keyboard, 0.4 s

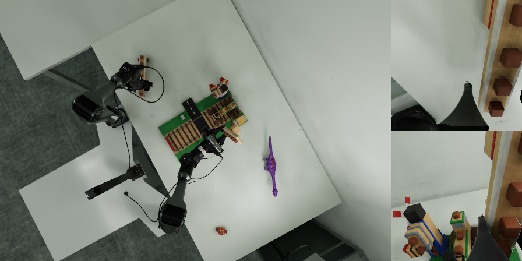R 137 1147 50, 75 16 64, 58 31 -75, 31. L -280 1274 265, -1 99 -16, 100 0 -2, 55. Camera 1331, 0 100 4, 100 0 0

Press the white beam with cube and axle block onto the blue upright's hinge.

R> d13 r6 s8 i7 j15 x31 L> f7 s1 k1
